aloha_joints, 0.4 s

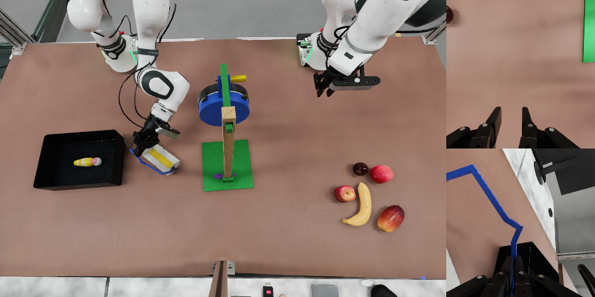R joints -81 -47 117 -131 -62 149 67, 551 -335 129, 75 -55 -37, 15 -41 90, 6. L joints -22 -23 -2 -137 -1 114 -23, 396 363 316, -1 0 -100, 1 -100 0, 29. Camera 819 26 939, -33 -2 -94, 0 100 -2
[-0.377, -0.398, -0.034, -2.391, -0.012, 1.993, -0.406, 0.32, -1.410, -0.819, 2.038, -2.289, -1.082, 2.606, 1.176, 0.07]

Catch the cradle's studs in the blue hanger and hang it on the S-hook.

[-0.377, -0.398, -0.034, -2.391, -0.012, 1.993, -0.406, 0.32, -1.406, -0.879, 2.070, -2.268, -1.055, 2.593, 1.221, 0.00]
